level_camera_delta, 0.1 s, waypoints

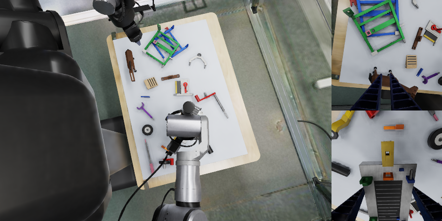R 72 900 75, 0 100 -1, -85 0 52, 92. L -117 841 442, 27 96 -7, 49 -20 -85, 17. Camera 995, 0 99 17, 100 0 0

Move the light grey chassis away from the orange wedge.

R500530500501497500458 L500500501500500500499
